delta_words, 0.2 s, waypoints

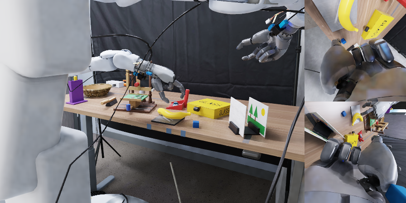R 347 24 909, -82 41 38, -56 -68 -47, 51, tips -50 -136 238, -49 -197 237, -20 -146 137, 1 -147 132, 19 -153 122. L 96 221 989, 32 95 -1, 94 -32 9, 51, tips -39 141 235, -39 203 236, -8 146 136, 12 148 131, 31 154 121. Camera 336, 0 23 97, 100 -1 0

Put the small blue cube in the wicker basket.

R right 0 tipaway 0 close 1i500500500 L right 32 down 11 near 18 tipaway 2 cw 4 tipleft 3 close 1i500500500
